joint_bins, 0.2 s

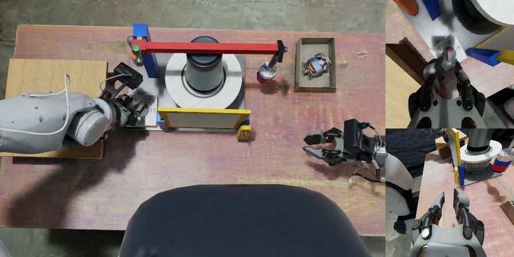R joints 9 -34 -73 -77 -46 -35 -70, 314 -260 167, 11 96 -26, 96 -17 -23, 21. L joints -18 -53 60 -101 -24 10 -5, 403 193 101, 30 -29 -91, -54 -84 9, 25. Camera 188 23 1067, 17 0 -98, 3 -100 0

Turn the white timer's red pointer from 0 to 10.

128 128 128 128 128 128 128 46 108 151 138 111 142 124 119 56
